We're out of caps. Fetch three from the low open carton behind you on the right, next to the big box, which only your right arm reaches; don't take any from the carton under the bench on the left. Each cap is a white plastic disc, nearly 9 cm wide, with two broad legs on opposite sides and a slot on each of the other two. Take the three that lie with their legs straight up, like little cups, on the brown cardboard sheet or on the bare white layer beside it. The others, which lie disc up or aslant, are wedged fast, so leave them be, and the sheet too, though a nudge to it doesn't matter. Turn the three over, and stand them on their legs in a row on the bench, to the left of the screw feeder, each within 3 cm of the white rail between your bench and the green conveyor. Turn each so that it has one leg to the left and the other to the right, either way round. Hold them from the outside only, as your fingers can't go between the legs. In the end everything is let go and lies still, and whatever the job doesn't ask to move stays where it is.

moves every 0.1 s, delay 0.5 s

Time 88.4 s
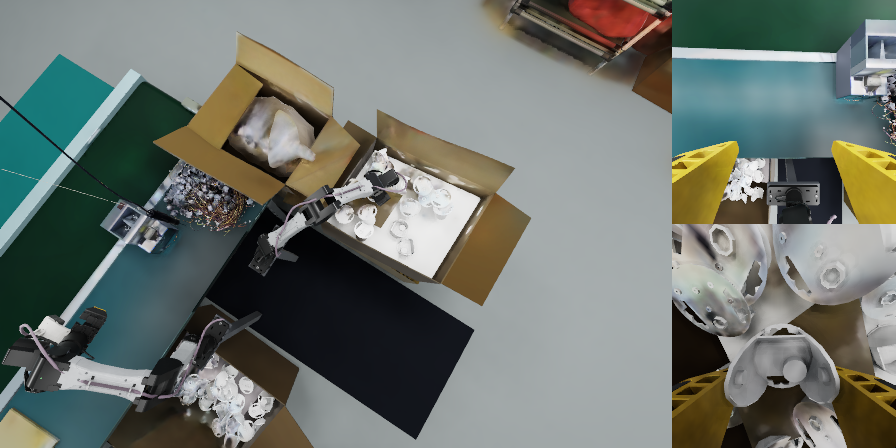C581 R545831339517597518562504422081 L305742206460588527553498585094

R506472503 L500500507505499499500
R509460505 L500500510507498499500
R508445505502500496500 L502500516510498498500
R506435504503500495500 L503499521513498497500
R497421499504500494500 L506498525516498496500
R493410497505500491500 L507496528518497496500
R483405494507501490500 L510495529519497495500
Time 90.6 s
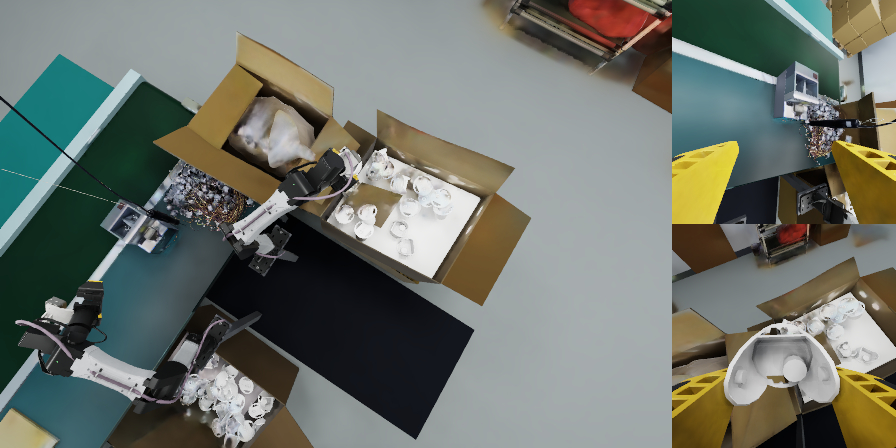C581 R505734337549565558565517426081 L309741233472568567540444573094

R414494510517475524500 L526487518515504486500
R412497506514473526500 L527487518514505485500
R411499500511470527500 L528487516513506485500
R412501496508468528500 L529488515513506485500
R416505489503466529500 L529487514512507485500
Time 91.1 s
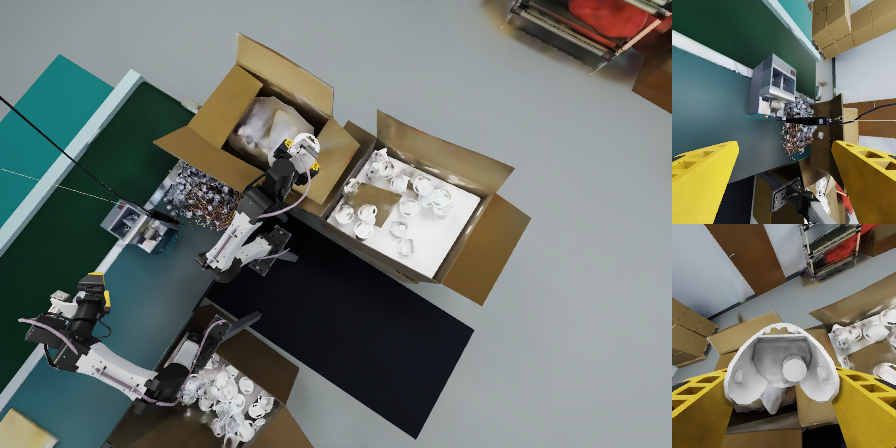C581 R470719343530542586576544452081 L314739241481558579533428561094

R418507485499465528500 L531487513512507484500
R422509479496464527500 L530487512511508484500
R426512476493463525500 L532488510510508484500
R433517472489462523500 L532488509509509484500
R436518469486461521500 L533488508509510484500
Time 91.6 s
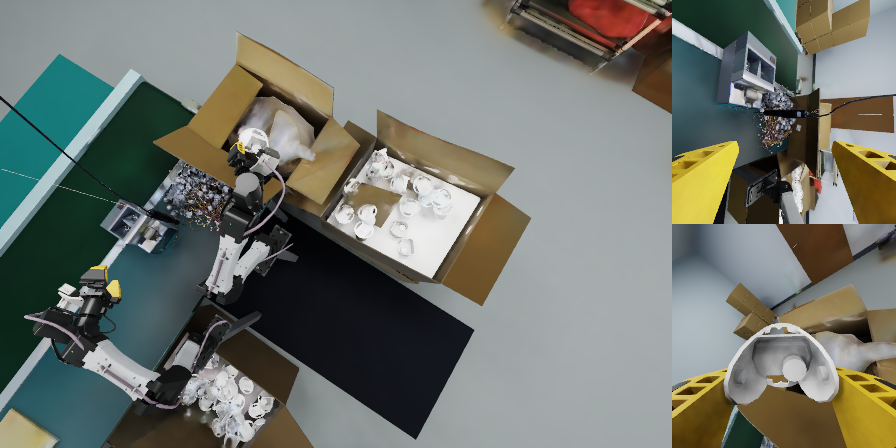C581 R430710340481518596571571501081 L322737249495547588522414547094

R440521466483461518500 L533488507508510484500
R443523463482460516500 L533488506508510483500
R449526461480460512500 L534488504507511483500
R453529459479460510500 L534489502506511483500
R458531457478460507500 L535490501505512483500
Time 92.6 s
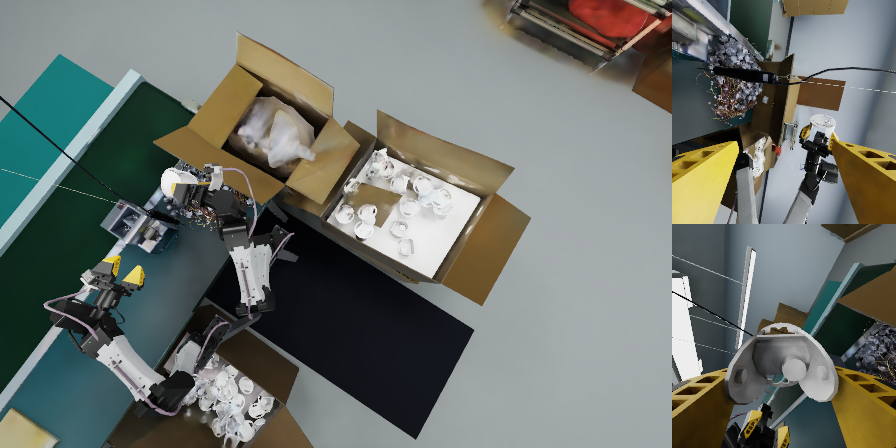C581 R381713310407499536512594533081 L339732257523527594498404528094

R480532454482474493500 L532493497500510487500
R483527459485480493500 L528494497500509489500
R486521472489489494500 L522494497499507492500
R488517483491496495500 L517495498499505494500
R489515497493501495500 L512495497500503496500
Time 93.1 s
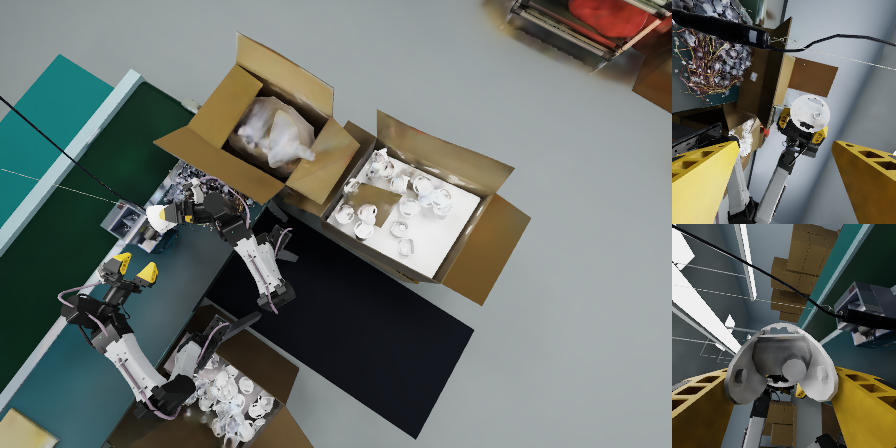C581 R368723284402498479495599514081 L352730259540517590485404525094

R491514504494503495500 L509496497501503498500
R492514508495503495500 L507497496
R493514507496502495500 L507497496
R493514506496501496500 L507496496
R493514505496501496500 L507496496
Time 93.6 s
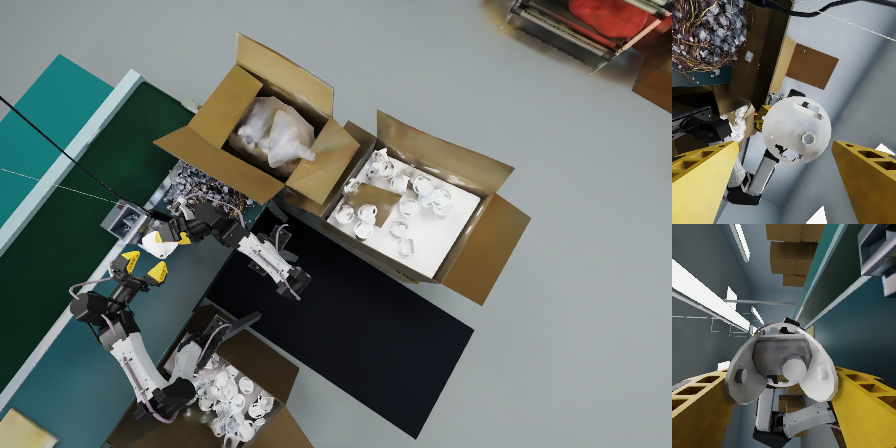C581 R365726269409498459496600504081 L358729260547514587478406527094

R494513505496501496500 L506496497
R495508504497501497500 L504498498
R498504502 L502499499
R499502500
hold
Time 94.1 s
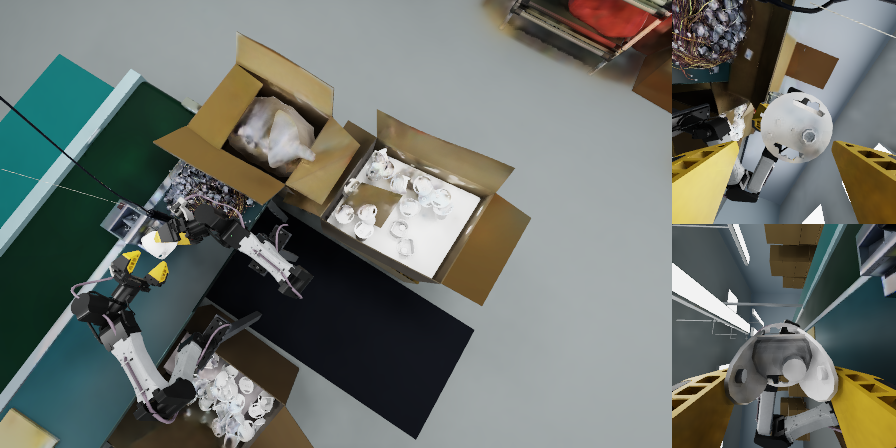C581 R364728270408498461497600502081 L359729260547514587477406527094

hold
hold
hold
L501499502499499499500
L503498504
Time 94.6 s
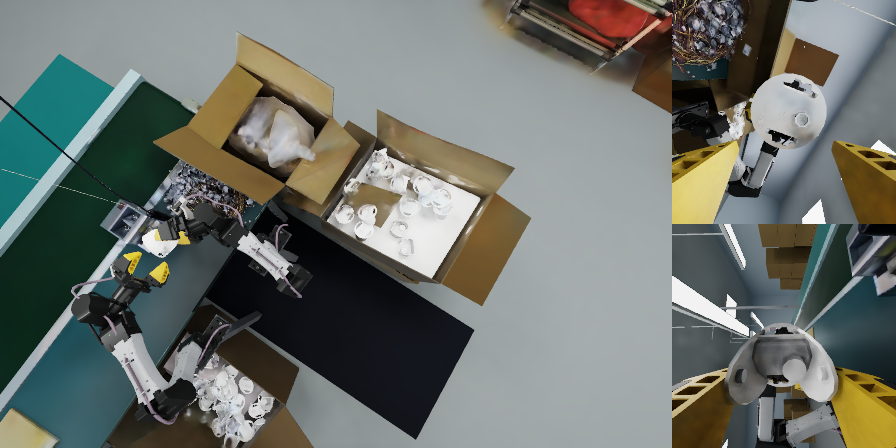C581 R363730271408499462500600500081 L360728259549513586478406527094

L503498506498499498500
L501498508
L498498510499497500500
L496498511499497500500
L495499513499497500500
L494500514499497501500
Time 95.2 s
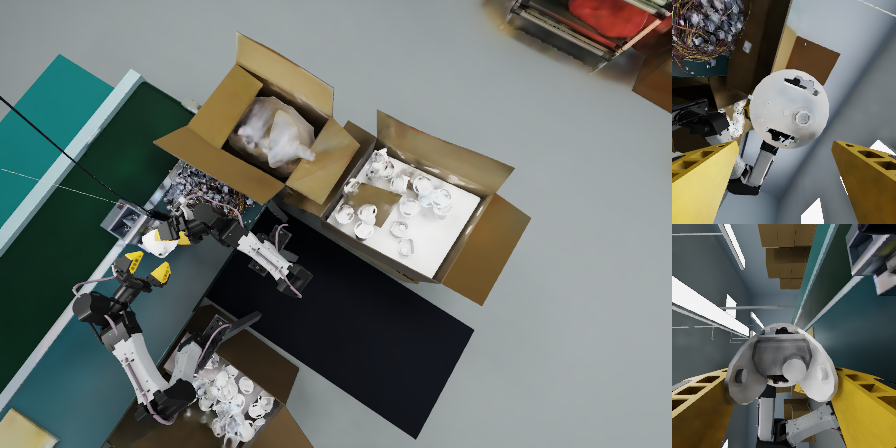C581 R363730271408499462500600499081 L361728260550513585477407528094

L493499514499496501500
L492498514500496501500
L492497514501496501500
L492498514500497501500
L492499514499497501500
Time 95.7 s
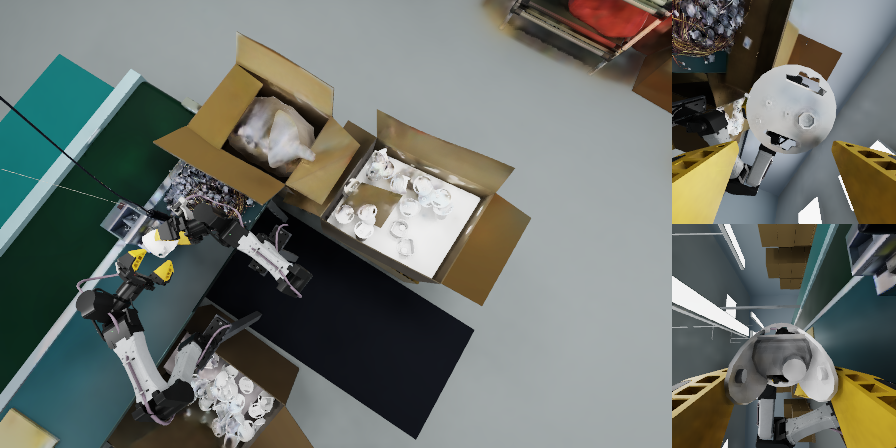C581 R363730271408499462500600499081 L363729262552513585476408530094

L491500515499497501500
R501498499 L491499514500497501500
R501498499 L491499514500497501500
R501497499 L491499514500497501500
R501497499 L491499512500497501500
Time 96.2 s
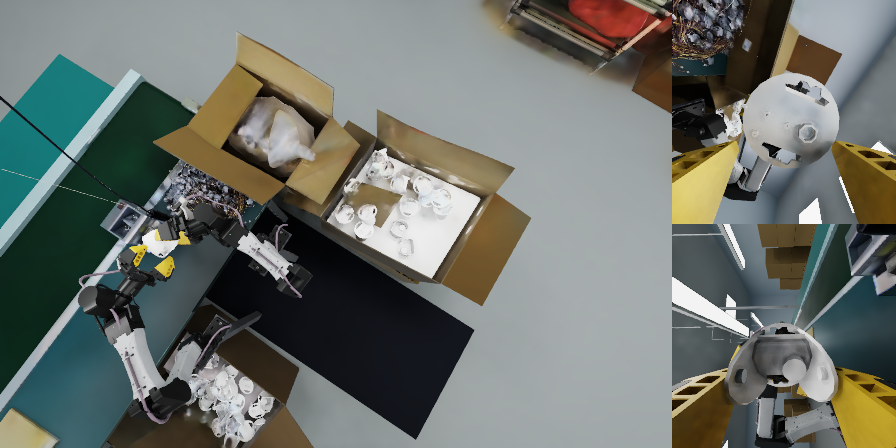C581 R363730271408500462500600499081 L363730265551513585476408529094

R501497499 L492498510500497501500
R501497500 L492498508499496500500
R500497500 L492497508499496500500
R500497500 L493498508499497500500
R501497500 L494497506
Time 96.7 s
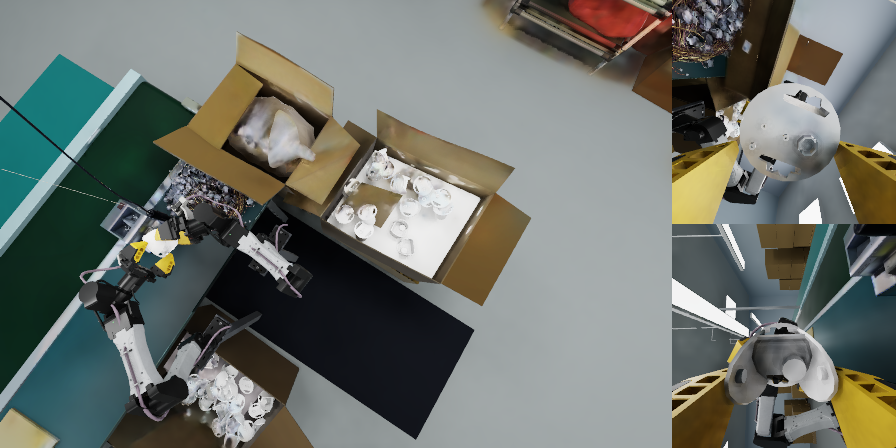C581 R363731271407500462500600499081 L362731267551514585476407529094

R500497500 L497496503
R500497500 L499496501
R500498500 L500497500
R500498500
R500498500
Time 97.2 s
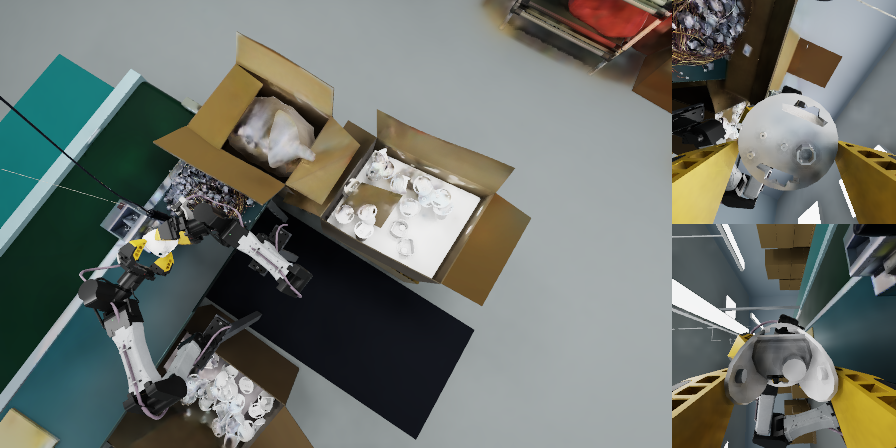C581 R363731271407500462500600499081 L361731269550514586475408530094

R500498500
R500498500
hold
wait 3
L500500499500500500494
L500500499500500500494
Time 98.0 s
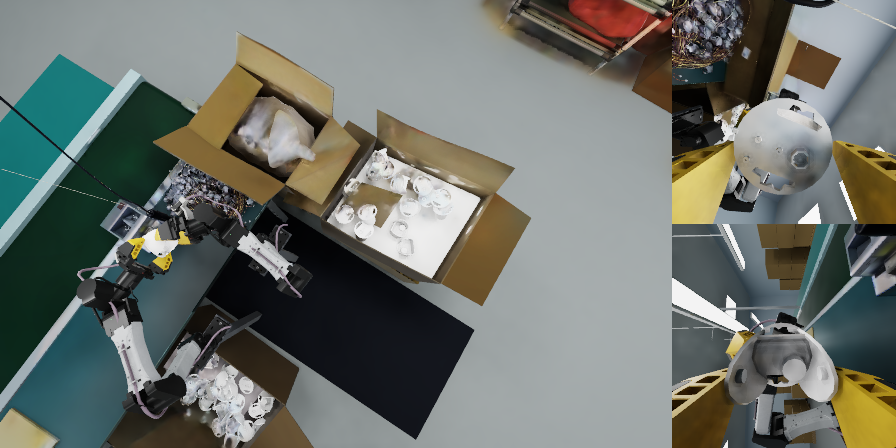C581 R363730271408500462500600499081 L360730270549514586475408529094

L500500499501500500488
L500500499501500500488
L500500499500500500488
L500500499500500500494
L500500499500500500494
L500500499500500500494
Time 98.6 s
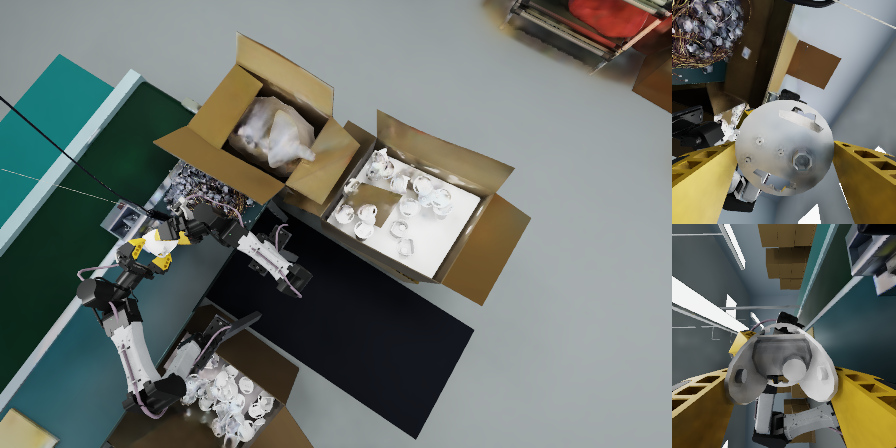C581 R363730271408499462500600499081 L360730270549514586475408529088

L500500499500500500504
L501500500
hold
R500500500500500500514
R500500500500500500513
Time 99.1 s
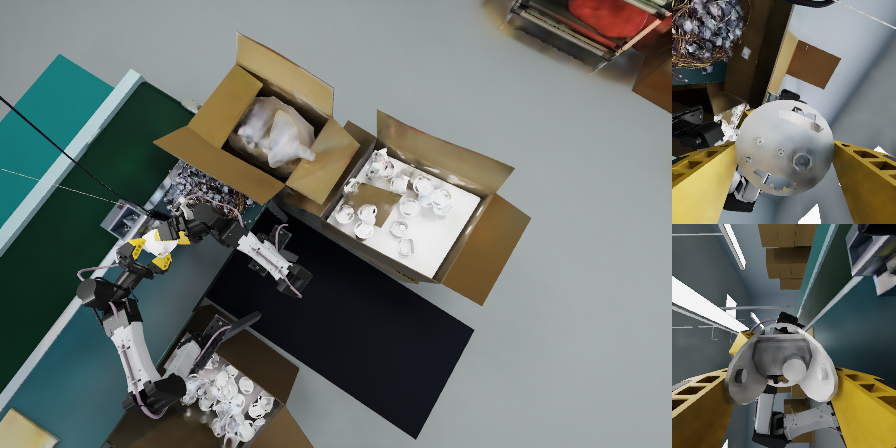C581 R363730271408499462500600500081 L360730270549514586475408529088

R500500500500500500509
hold
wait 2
R504499511501502500500 L495501497
R508497523502504500500 L489501494500499501500
R514490539505512501500 L480502492499498503500
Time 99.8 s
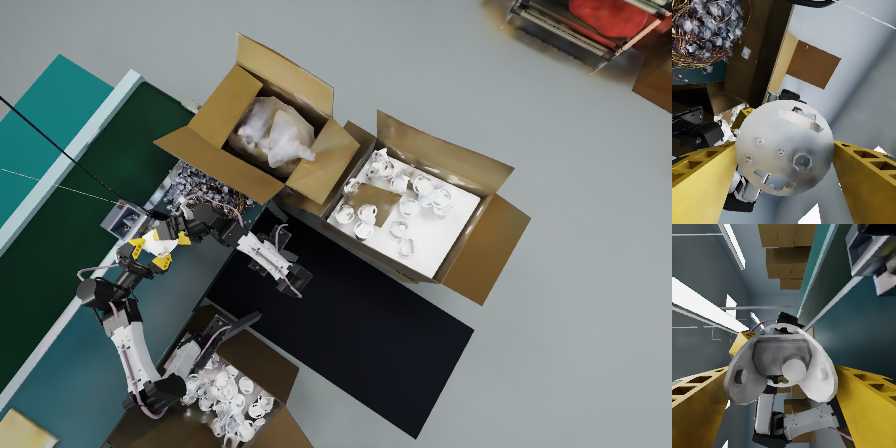C581 R363730271408499462500600499093 L360730270549514586475408529088

R519485547508517501500 L470501492500496506500
R524479551512524502500 L462497494501495510500
R526477552515528501500 L457496496502494513500
R528479551515532499500 L454498497501494515500
R530479551515534498500 L454499497501494516500
R534482552515537495500 L453500496500494518500
R539485552513539494500 L452502495499493518500
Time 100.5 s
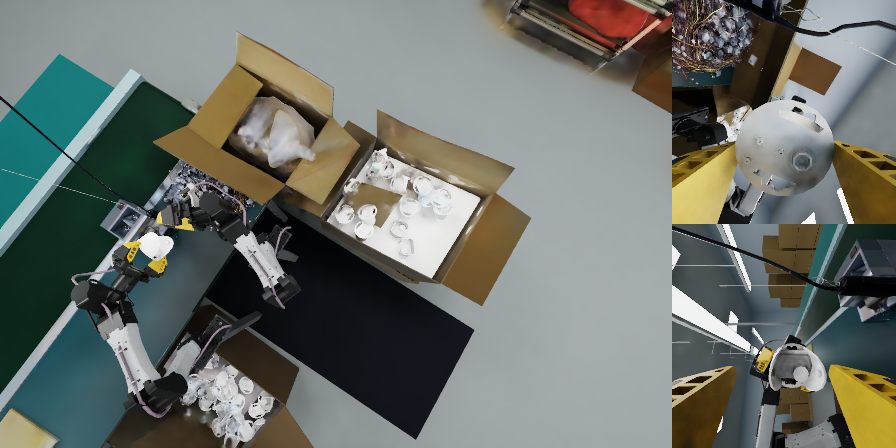C581 R367726286402500480499600503093 L354732267545518587473409533088

R544488552512540491500 L450504494498493519500
R549491552510541490500 L450506492496493519500
R555493551509541488500 L450508490494493520500
R560497549506541486500 L450509488493494520500
R567501546503541485500 L451511486492495520500
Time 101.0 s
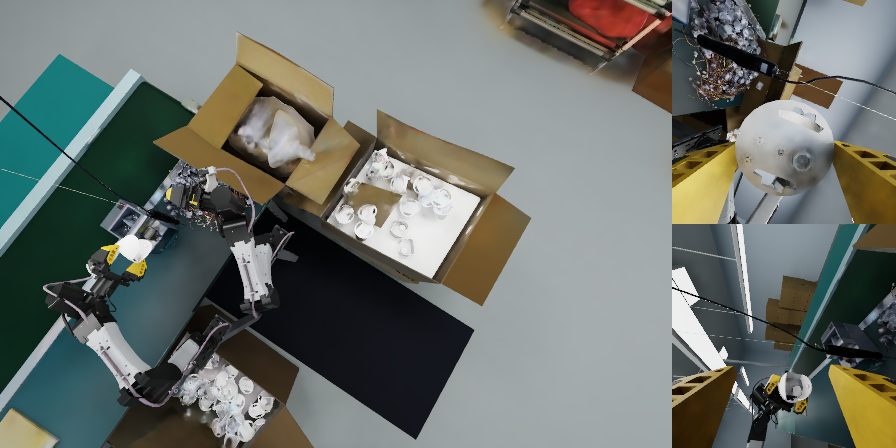C581 R379716307403501524506598519093 L337733264533527590479409535088

R573503543501541484500 L451513484491496519500
R579507538498541483500 L453515481490497519500
R584510533495540482500 L454515479489498519500
R589513526492539482500 L455516476488499518500
R593515520490538482500 L456517475488500517500
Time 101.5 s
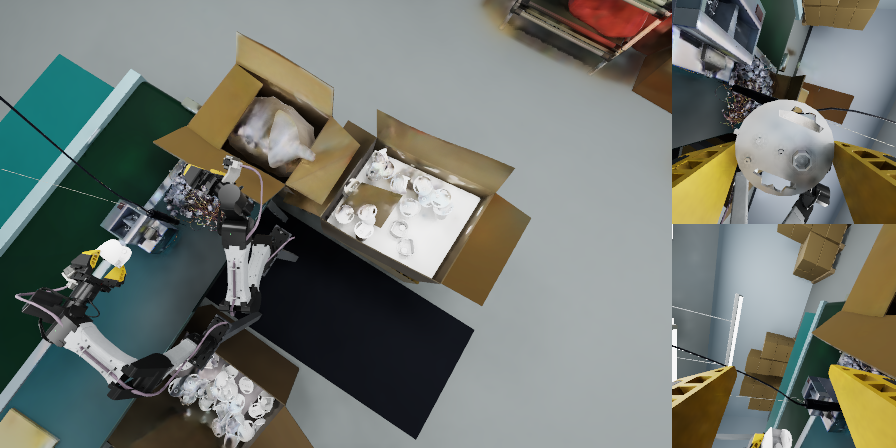C581 R399711326429506570528594519093 L319736260518540590490410543088

R595518511487537484500 L458519473487501516500
R595519503485535485500 L460520471486502515500
R595521494483533487500 L461520469486502515500
R594522488481532488500 L461520468486503514500
R592526482480530490500 L463521466485503513500
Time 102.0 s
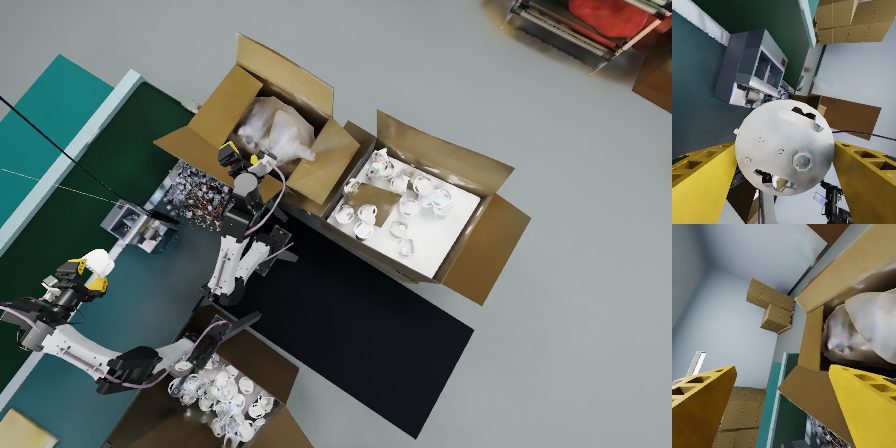C581 R431712342477520595548587493093 L303741252506555583501417555088

R589525476479528492500 L464523466485504512500
R586527469478527494500 L465524465485504511500
R585529466478526496500 L466524464484504510500
R582532461478525499500 L467524464484504509500
R580534458478524501500 L467524463484504509500
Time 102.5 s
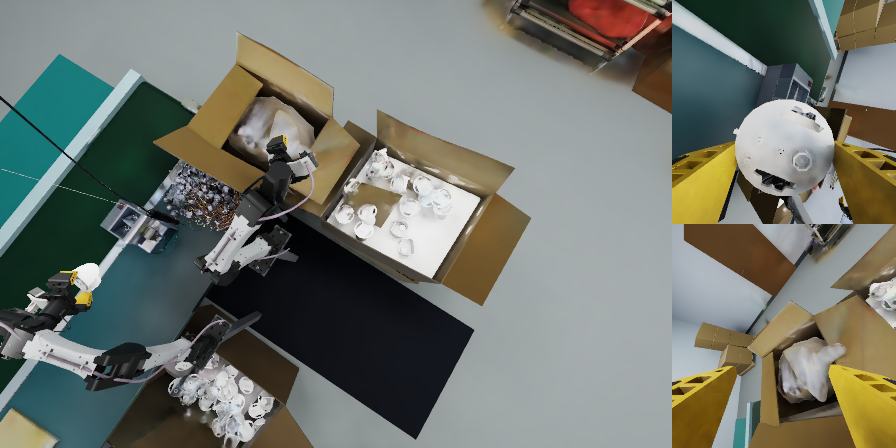C581 R474722344528543586545574449093 L288748239497570571511429570088

R577537456479523503500 L467525463485503508500
R575538456479522504500 L467526462485503508500
R571543455480521506500 L468527463485502507500
R569546454480521507500 L467527464484501507500
R565551454481520508500 L466527465484501508500
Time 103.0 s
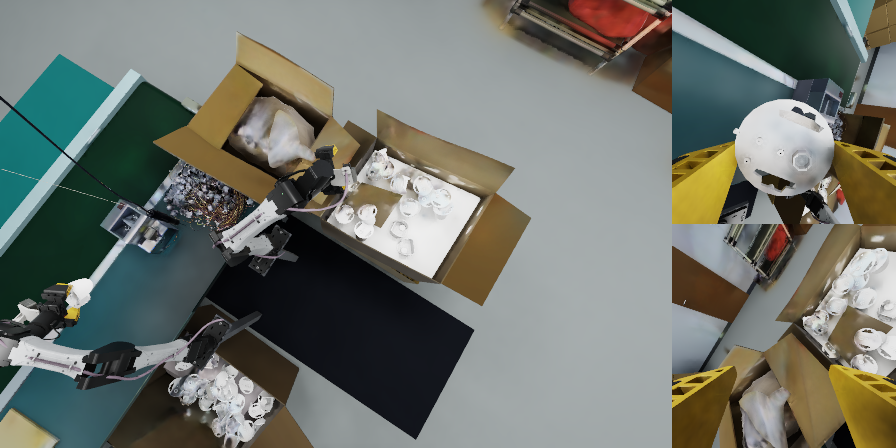C581 R506732334552560561525558422093 L278755228492580559519443580088

R562554455482519508500 L465528465484500508500
R557560457483518509500 L465529466485499507500
R554564459484518509500 L465530466484498507500
R549570462486516510500 L465533468484497507500
R545573464487515510500 L466534469484497507500
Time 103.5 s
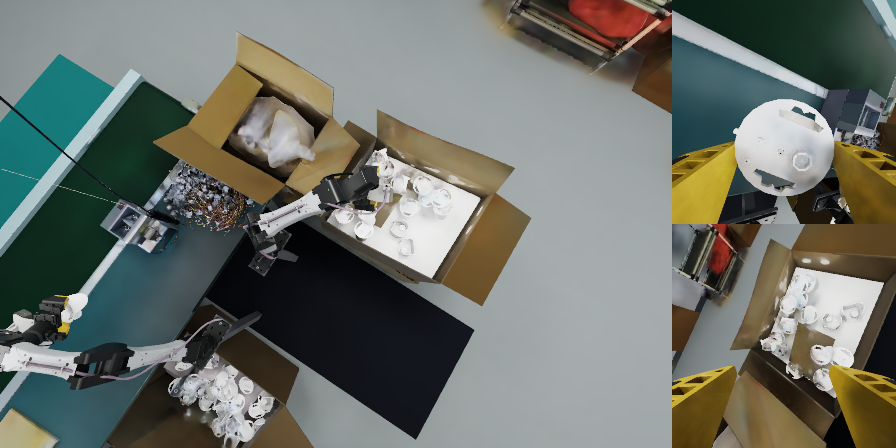C581 R540751318559576526493537407093 L265764214483588544524461589088

R538578468489513510500 L471542473484497505500
R533581473490512509500 L476551475484496502500
R524585479492509509500 L481559479485496500500
R519587484493507508500 L485561483487497499500
R511582486494505508500 L492559487489498498500
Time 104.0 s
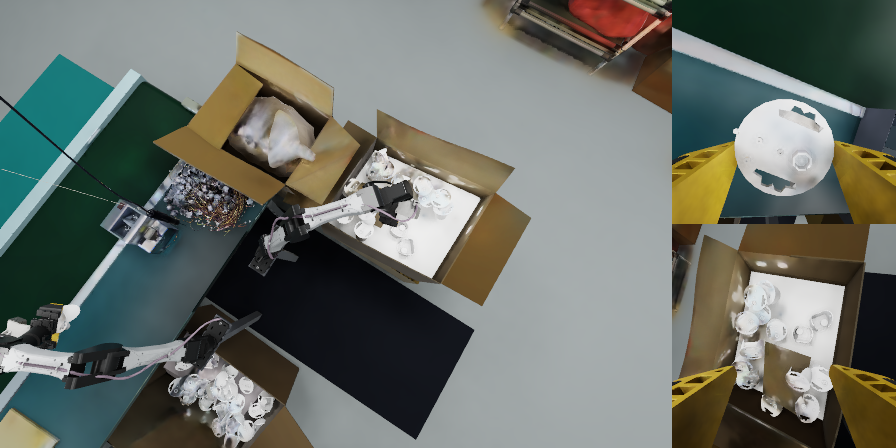C581 R562774307553585503473520406093 L252771206470591530526477594088

R505578488495504507500 L497557489491498496500
R500564488496504506500 L501551492493499495500
R497554489496503506500 L503546495495500495500
R495542488496503505500 L504538496496500495500
R496533489497503504500 L505532497496500495500
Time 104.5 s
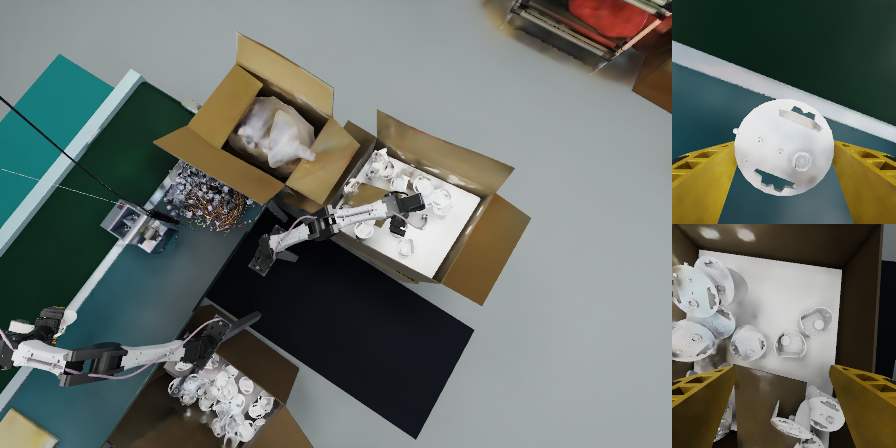C581 R575812301541591490463507407093 L240786200458589516523494597088

R497520489497503503500 L505526497496500496500
R497513489497503502500 L505522497497500496500
R498509489497503501500 L506521496497500496500
R497508489497503501500 L506519496497500496500
R496508489497503502500 L506519496497500495500
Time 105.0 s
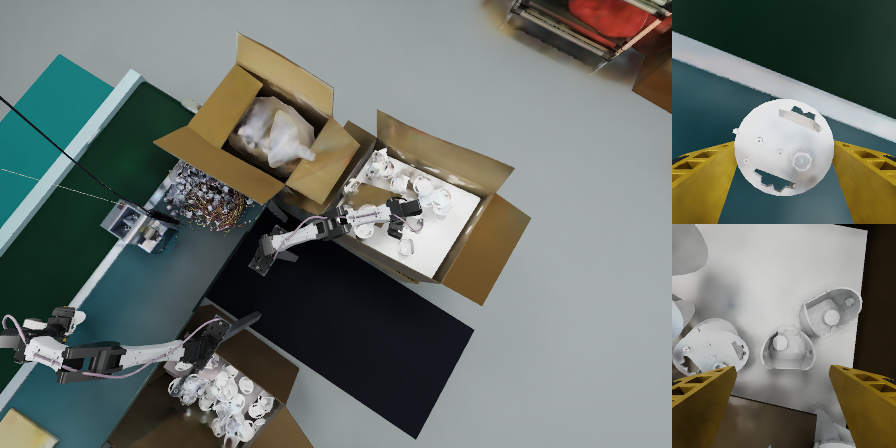C581 R575832300536593489462503408093 L238797199458590512522497598088

R495509489497503503500 L505518496497500496500
R495509490497502503500 L504516496497500496500
R495508493498502502500 L504512497498501497500
R496506497 L502506499
R496504499 L501502499
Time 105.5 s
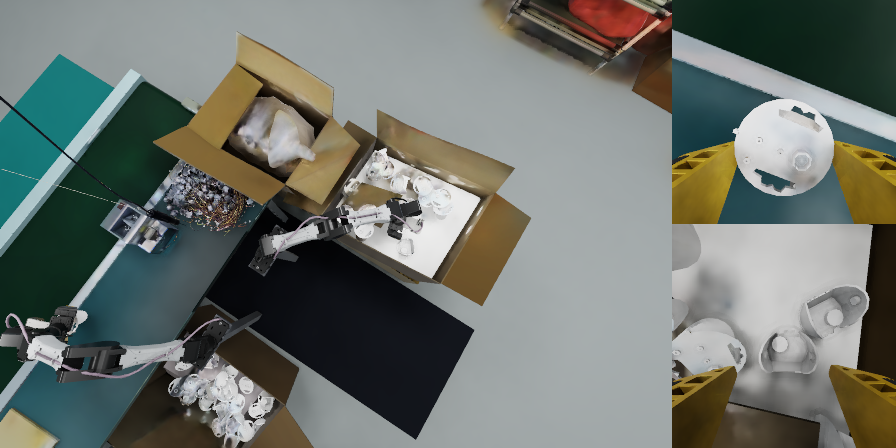C581 R575833300536592488462503408093 L239798199458590512522497598088

R496504500 L500500500
R497504500
R498502501
hold
hold
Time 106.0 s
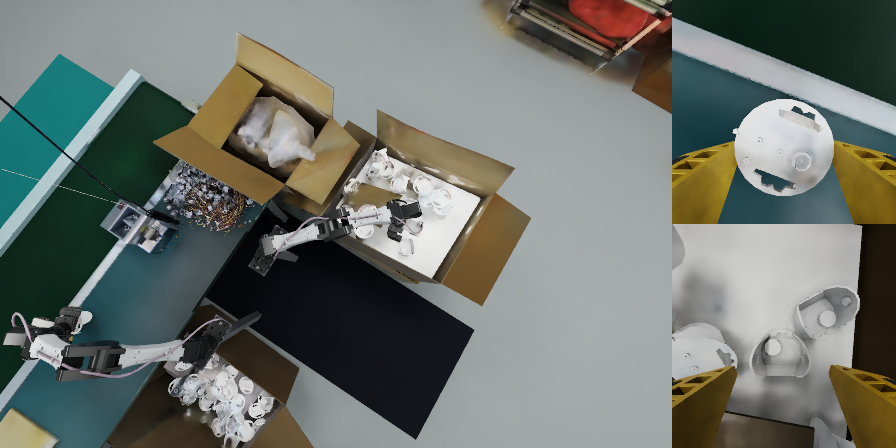C581 R575834297535592485459501409093 L240802198461592510522499598088

hold
hold
hold
R500502502 L500501500
R500505502
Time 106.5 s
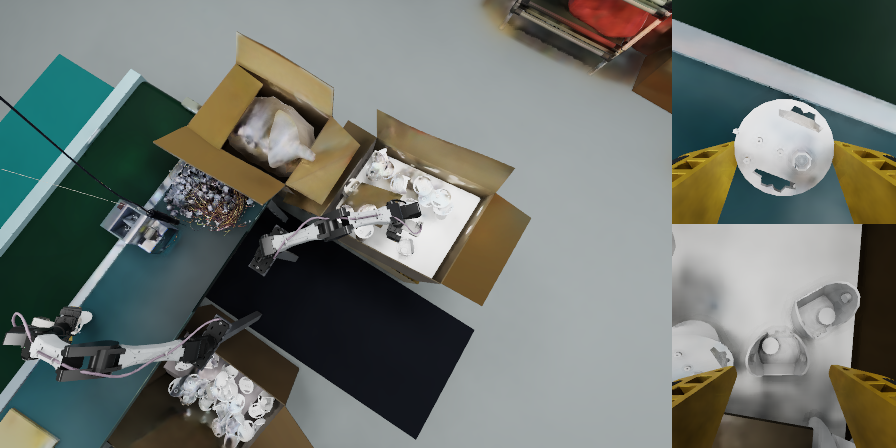C581 R574835297534593485459500409093 L240802198461592510522499597088

R500506502 L500502500
R501507502501500501500 L501503500
R500510502 L501504500
R501510503 L500503500
R503507503 L499502500
R504504504501501499500 L498502500
R506502504 L499503500
R506503504 L499503500500500501500
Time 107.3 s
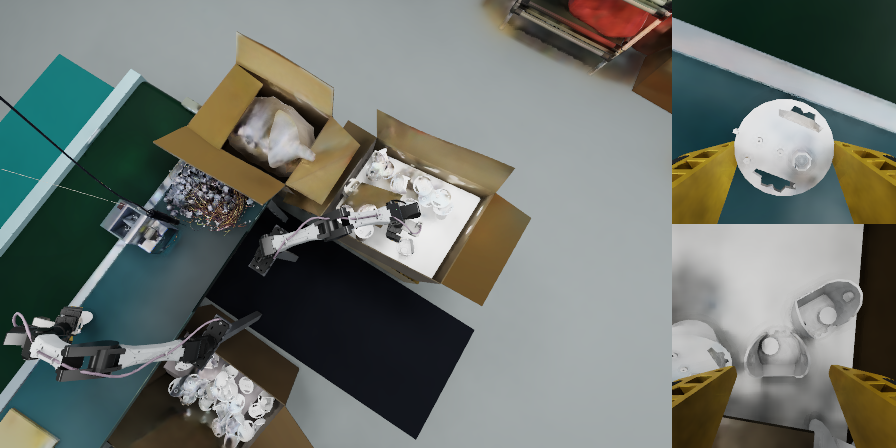C581 R574837297534593485459500409093 L240803198462592510522499597088

R507502505 L499503500
R507502505 L499502500
R507505505 L499502500
R506507504 L499503500499499501500
R505508504 L499503499
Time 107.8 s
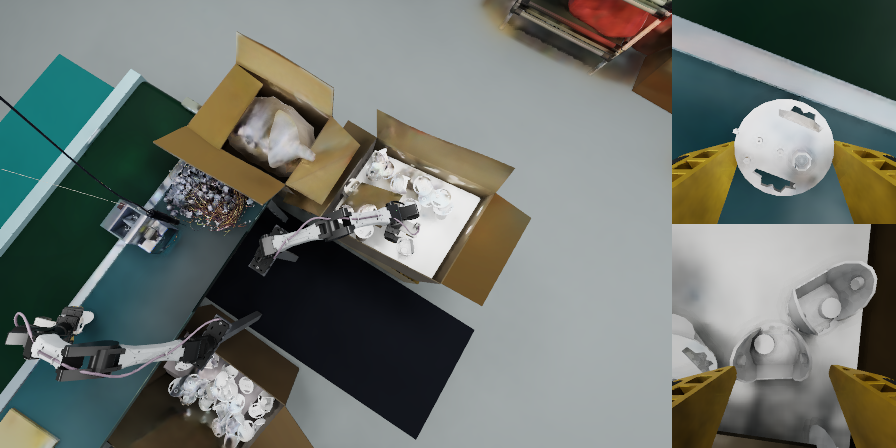C581 R572841297531594484458498409093 L240804198462592510522499597088

R500500500500500500500 L500500500500500500500
R500500500 L500500500
R501497501
R502495501
R504491502
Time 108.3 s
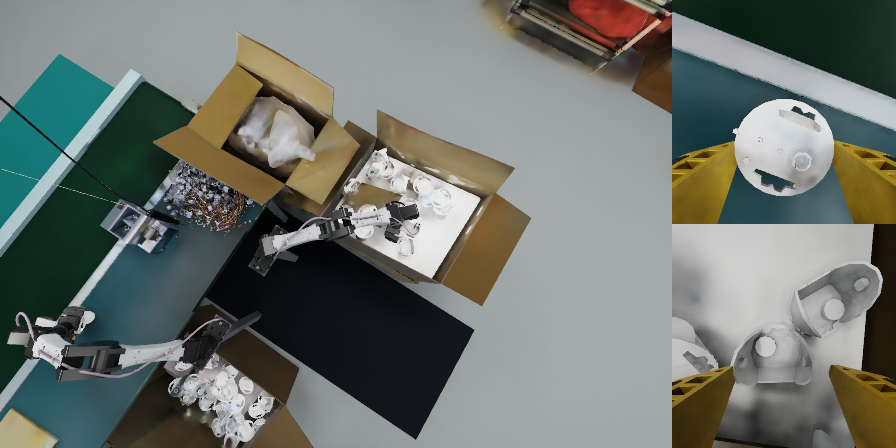C581 R573843297531594484458499409093 L240805198462592509522499598088

R505490502 L499501501500500501500
R505490502 L498504501
R505490502 L498507501
R505490502 L499509501
R504491502 L500510501
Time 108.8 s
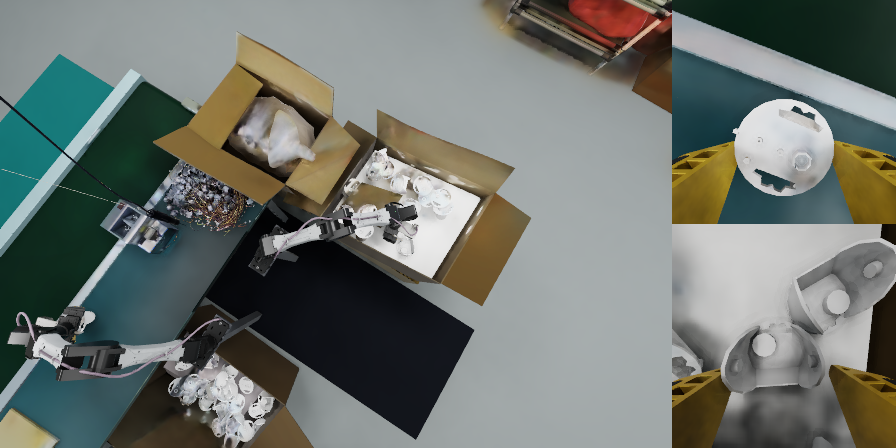C581 R572846296530594484458498409093 L241805198462592509522499598088

R504491502 L501512501
R504491501 L500500500500500500500
R503491501 L500500500
R503492501
R503492501
